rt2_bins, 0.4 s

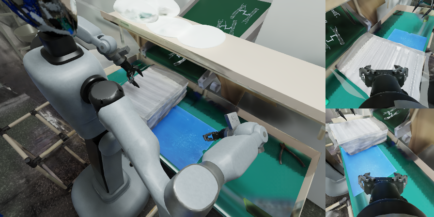R 374 -446 181, 32 50 -80, 88 -47 6, 102. L 373 88 206, 37 -42 -83, -81 -57 -8, 102. Camera -159 -593 912, 49 45 -75, 69 -72 1

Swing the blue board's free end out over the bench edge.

0 148 135 84 114 148 178 0 154 51 127 144 145 79 0
